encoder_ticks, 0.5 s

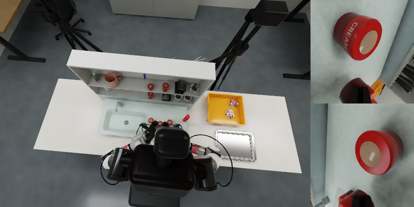R joints -34 -36 60 -123 11 65 57, 292 -23 115, 61 31 -73, -66 -31 -68, 0. L joints -14 33 -43 -125 -12 55 -56, 291 46 119, 69 -18 -71, 72 3 69, 0. Camera 66 49 1331, 32 2 -95, 8 -100 1
1665,1637,2736,643,2178,2793,2700,0,1889,2426,1553,627,1908,2668,1408,0

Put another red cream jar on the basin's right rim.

1698,1656,2734,701,2207,2727,2699,0,1910,2401,1555,690,1888,2601,1412,0
